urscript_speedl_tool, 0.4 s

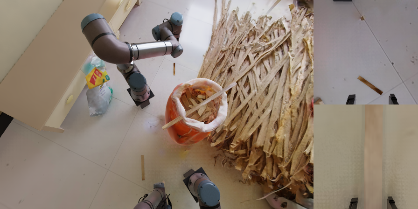R -58 1476 -436, 0 100 1, -78 0 63, 40. L 114 1069 715, -1 100 0, -53 0 84, 46. Camera 1490, 0 97 26, 100 0 0

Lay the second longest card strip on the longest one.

speedl(in_tool([-0.007, 0.001, 0.003, 0.00, 0.00, 0.00]), a=5) # right
rq_move(138) # right
speedl(in_tool([0.000, 0.000, 0.000, 0.00, 0.00, 0.00]), a=5) # left
rq_move(120) # left
